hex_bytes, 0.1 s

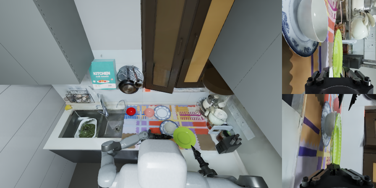R 475 1183 383, -22 22 95, -10 -97 20, 2. L 281 1167 461, 98 21 5, 21 -98 2, 34. Camera 1272, -2 74 68, 100 2 0

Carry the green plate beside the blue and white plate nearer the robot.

804803801800800800FFF8087DB87E80080080099C
